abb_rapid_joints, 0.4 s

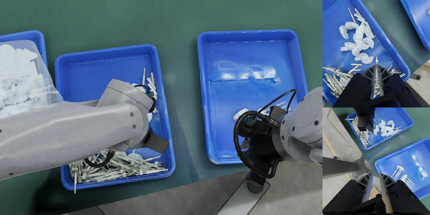R joints -13 -18 -20 -125 58 46 8, 293 -147 147, 14 31 -94, 91 -42 0, 13. L joints 34 -57 4 -96 -114 44 54, 352 51 45, 14 -8 -99, -51 -86 -1, 3. Camera 105 15 887, 36 -2 -93, -5 -100 0
T_ROB_R: MoveAbsJ [-13.3,-18.4,-19.9,-124.9,58.4,45.7,8.3], vmax, fine, tool0;
T_ROB_R: g_MoveTo 12.8;
T_ROB_L: MoveAbsJ [34.2,-56.6,3.9,-96.2,-114.4,43.6,53.5], vmax, fine, tool0;
T_ROB_L: g_MoveTo 3.0;

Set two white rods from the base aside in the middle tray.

T_ROB_R: g_MoveTo 12.3;
T_ROB_L: MoveAbsJ [34.1,-56.4,3.6,-96.6,-114.6,43.7,53.4], vmax, fine, tool0;
T_ROB_L: g_MoveTo 0.0;
